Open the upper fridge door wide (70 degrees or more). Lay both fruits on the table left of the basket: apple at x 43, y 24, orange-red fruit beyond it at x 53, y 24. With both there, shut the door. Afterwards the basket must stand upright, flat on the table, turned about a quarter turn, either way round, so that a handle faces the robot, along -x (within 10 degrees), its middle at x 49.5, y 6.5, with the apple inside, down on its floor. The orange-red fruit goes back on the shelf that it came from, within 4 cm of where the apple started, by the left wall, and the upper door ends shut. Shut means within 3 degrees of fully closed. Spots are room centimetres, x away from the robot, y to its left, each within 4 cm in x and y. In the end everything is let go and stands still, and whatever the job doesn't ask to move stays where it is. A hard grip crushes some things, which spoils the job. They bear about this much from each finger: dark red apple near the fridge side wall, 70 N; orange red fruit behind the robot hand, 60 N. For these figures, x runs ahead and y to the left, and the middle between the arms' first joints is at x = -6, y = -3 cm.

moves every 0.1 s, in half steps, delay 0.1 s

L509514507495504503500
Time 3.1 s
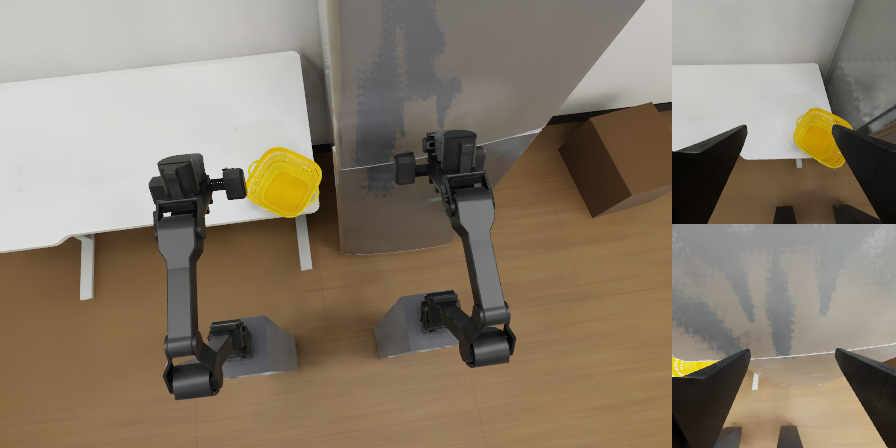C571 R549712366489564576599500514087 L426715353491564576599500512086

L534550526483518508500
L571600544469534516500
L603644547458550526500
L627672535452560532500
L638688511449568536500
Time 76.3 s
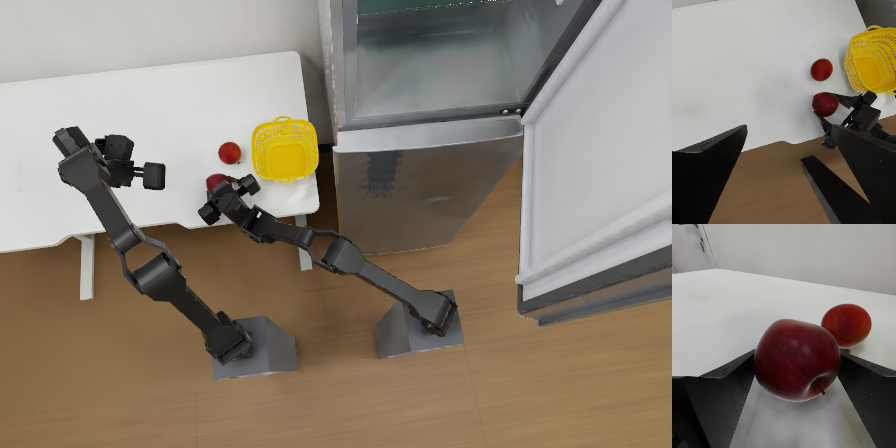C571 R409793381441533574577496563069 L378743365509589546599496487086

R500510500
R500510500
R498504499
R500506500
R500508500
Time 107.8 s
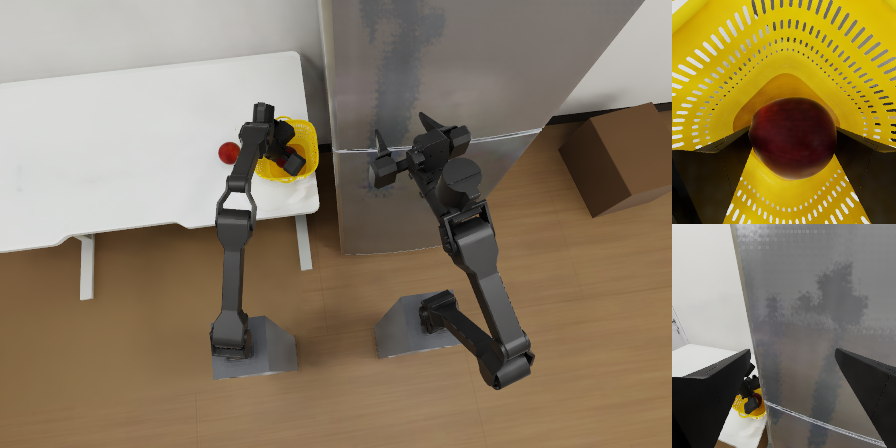C571 R527671358460508591591499541086 L459799406526593527577496437069

L500510500
L501514498
L501512498
L500500500
L500500500
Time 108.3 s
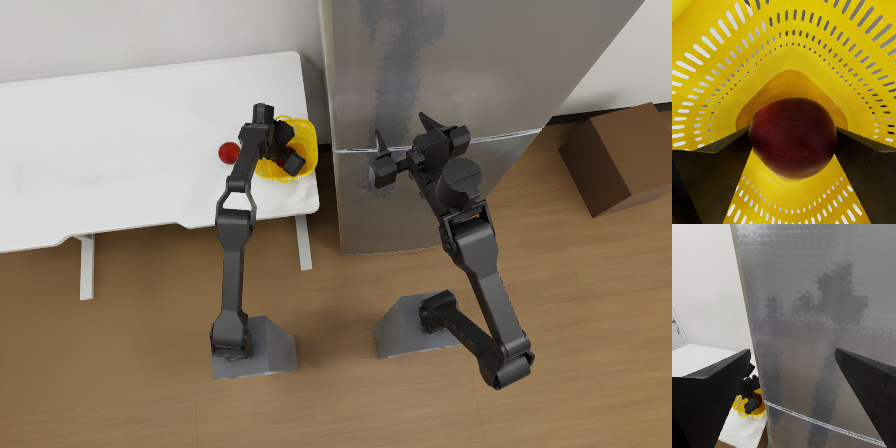C571 R527671358460508591591499541086 L459799407526592528578497437069

hold
hold
L502502499502500501515
L502502501502500501515
L501502498500500500509
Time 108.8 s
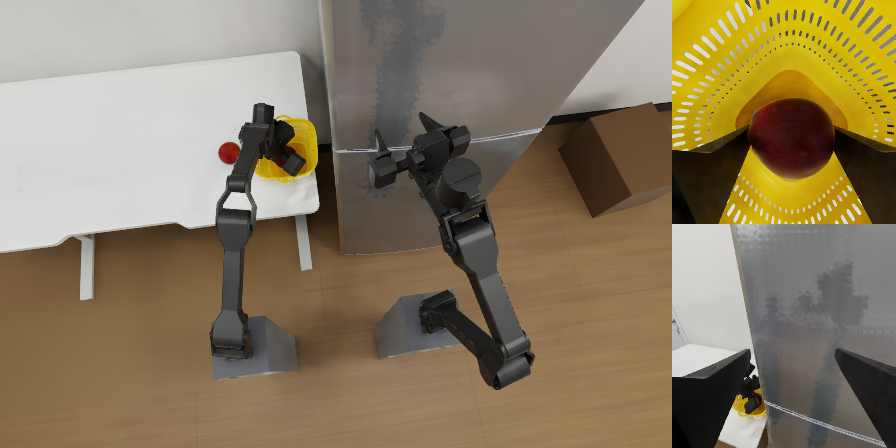C571 R527671358460508591591499541086 L459799407526592528577498437080

hold
L496504499
hold
hold
L499454489
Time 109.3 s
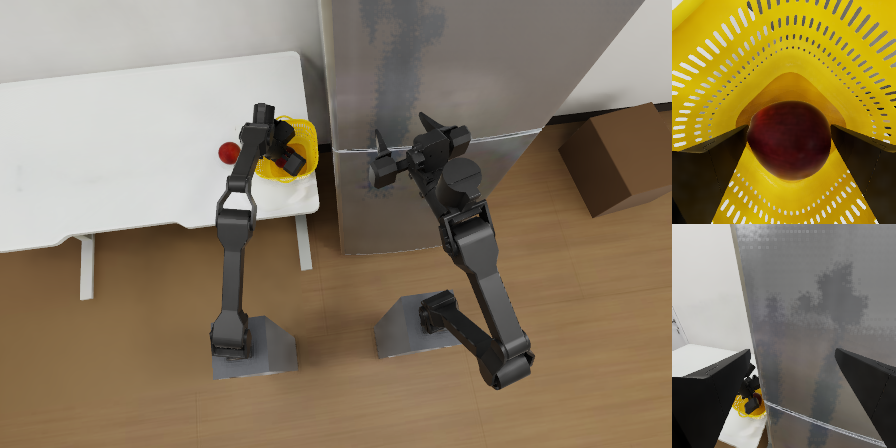C571 R527671358460508591591499541086 L459799407526592529577498437082

L496410476
L495382474
L494378476
L496428484
L499474496
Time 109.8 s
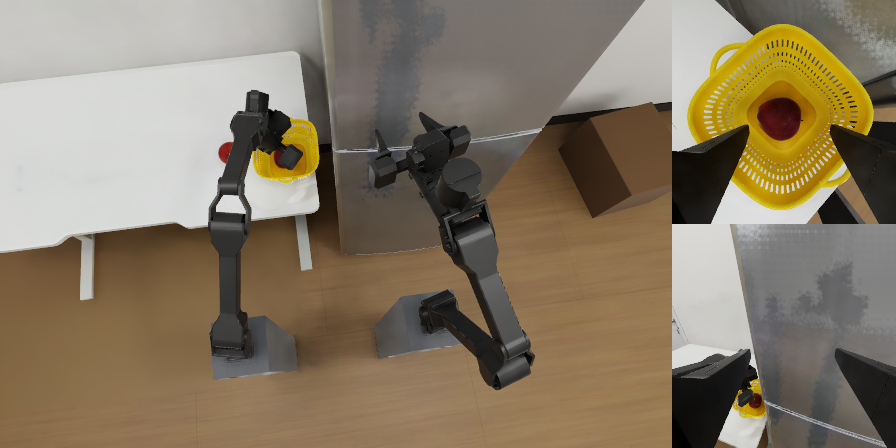C571 R527671358460508591591499541086 L458778402526592528578497437082

hold
hold
hold
hold
L508474488514494494500
L515448475530488488500
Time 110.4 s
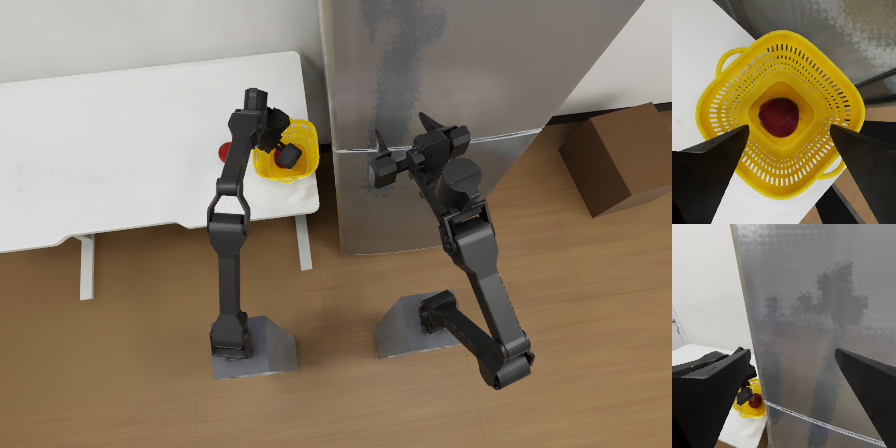C571 R527671358460508591591499541086 L458776401526592529578498437082

L524436467538488482460
L526434468536490481460
L527436468534492480460
L529436469535494479460
L534438468535496479475
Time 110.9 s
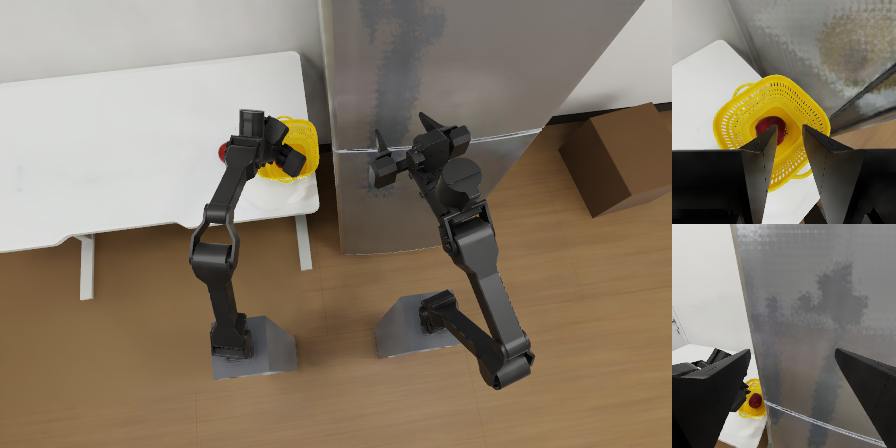C571 R527671358460508591591499541086 L464760394534574558584504445017

L537434471535498479492
L539434471536500477500
L539436471534502476500
L540436474532504474500
L542436474532506474500
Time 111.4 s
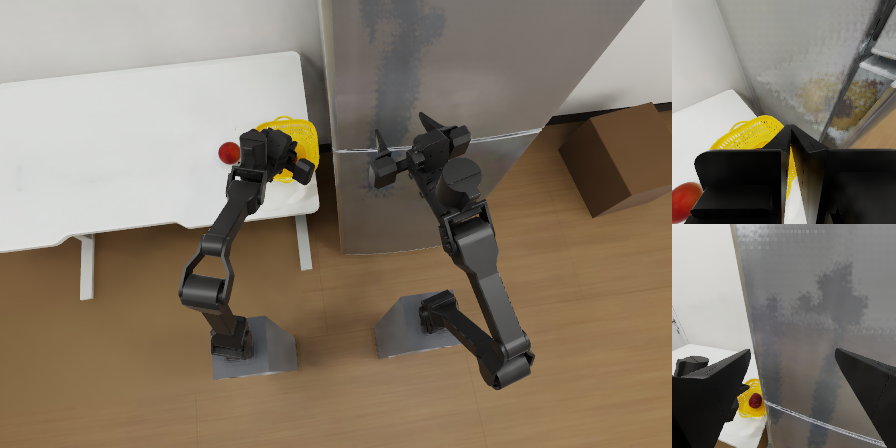C571 R527671358460508591591499541086 L473744388546545577585503448000

L544436475532508474500
L546434475532510476500
L548438476530512475500
L550436476528514473500
L531462486517510484500
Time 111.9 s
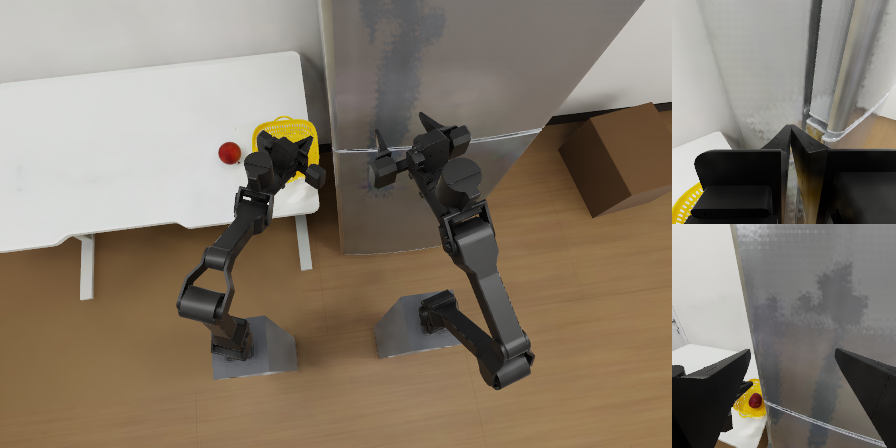C571 R527671358460508591591499541086 L485728383558512581581499442000

L512488495505504495500
L500506500
hold
hold
hold
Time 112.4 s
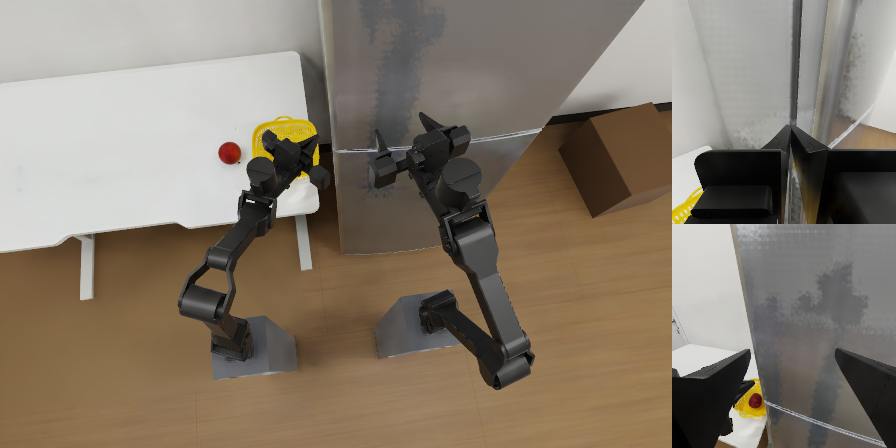C571 R527671358460508591591499541086 L488724382561505579579498439000

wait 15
R502494492
R510478470502500501500
R521458439506496502500
R530440405509494505500
R543432375513494506500
R551434346515492506500
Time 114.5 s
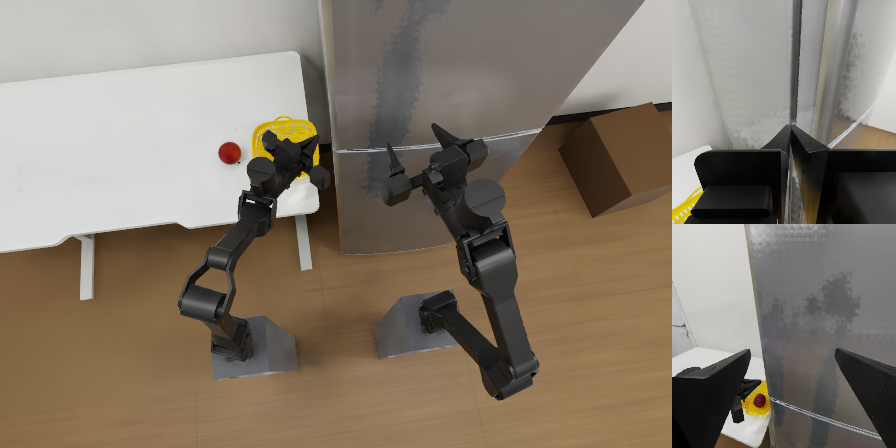C571 R531661344457503590590499543086 L488724382561505579579498439000

R559446323515490506500
R564464306515488506500
R568486299515490504500
R569508297517490505500
R563534310515490506500
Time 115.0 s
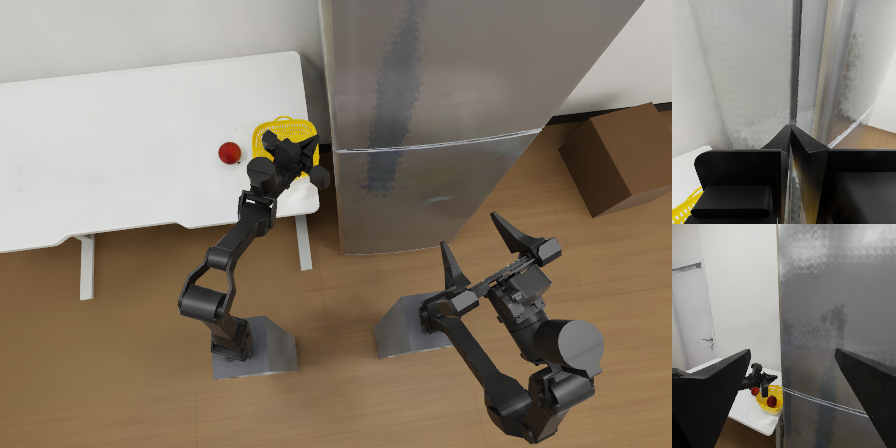C571 R548650295450486586587497550086 L488724382561505579579498439000

R559550325515492506500
R552558350513492504500
R541560381512494503500
R528550412508494502500
R516532448
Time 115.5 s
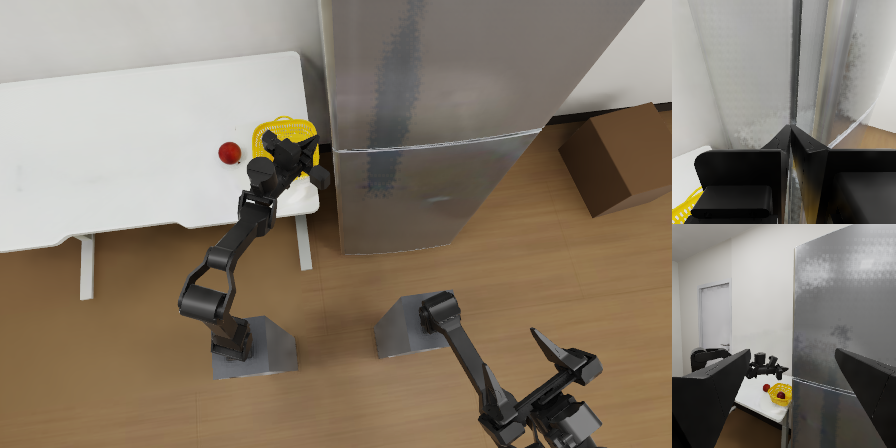C571 R562663256446472579583493555086 L488724382561505579579498439000

R505514481
R501504498
R499500502
hold
hold
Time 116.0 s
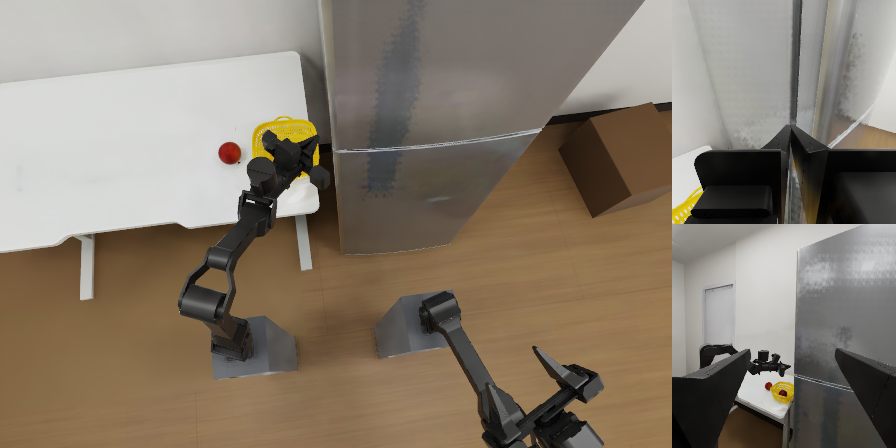C571 R563666252445472578583493556086 L488724382561505579579498439000

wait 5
L503498503
L505498504
L507494504
L510494503500502500500
L509494505
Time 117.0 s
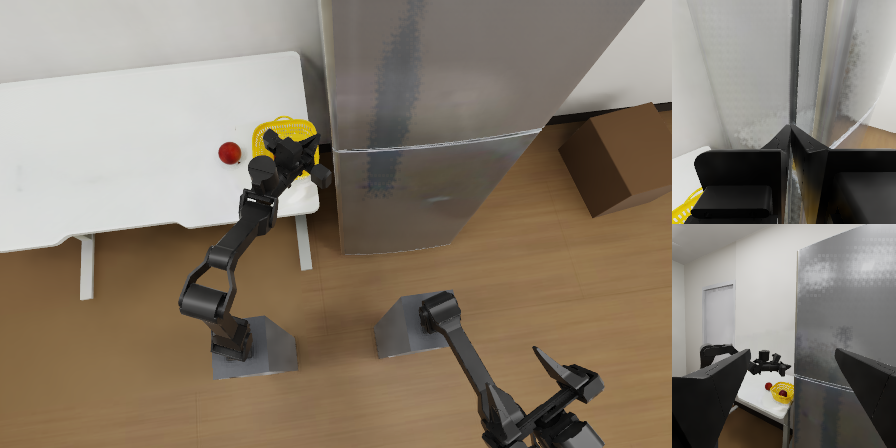C571 R563666252445472578583493556086 L489724382561505579579498439000

L507496504
L507496504501502498500
L510496503
L510494503
L507494504502502501500
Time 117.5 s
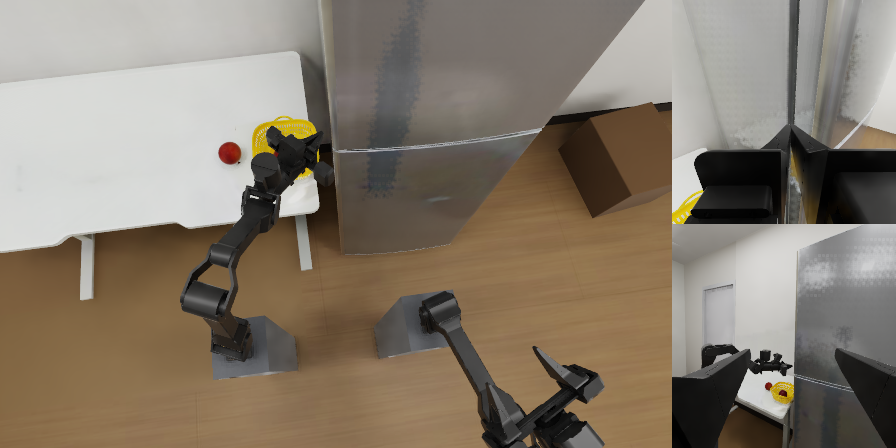C571 R563666252445472578583493556086 L491723383562505578578498438000

L507496504
L507496504
L509496505
L510496503500502500500
L510498503
